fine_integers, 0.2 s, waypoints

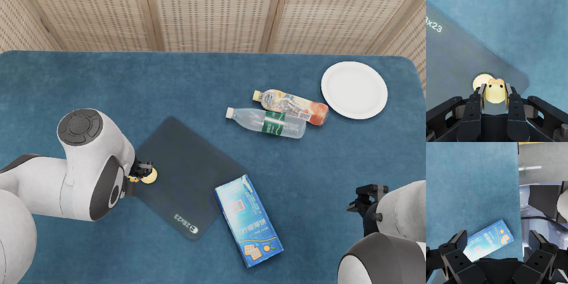R 323 -248 293, -3 1 -100, -100 -1 3, 85. L 427 223 89, 3 -2 -100, -12 99 -2, 25. Camera 250 8 867, 35 3 -94, 13 -99 2
32309,-24758,29327,22259,-21966,-539,8492,42685,22252,8876,-1798,31066,-319,2495

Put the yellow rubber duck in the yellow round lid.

32306,-24757,29323,22259,-21965,-540,8494,44166,20782,7707,-2190,31312,-72,30
